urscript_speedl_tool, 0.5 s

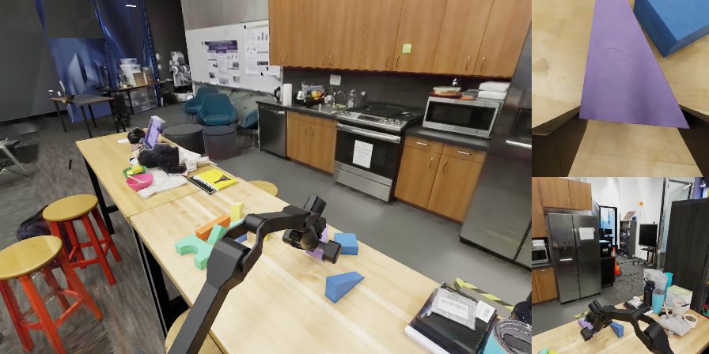R 145 627 729, 31 85 42, 80 0 -60, 70. Camera 665, -1 43 90, 100 3 0

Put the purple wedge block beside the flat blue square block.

speedl(in_tool([-0.009, -0.001, 0.029, 0.00, 0.00, 0.02]), a=5)
rq_move(150)
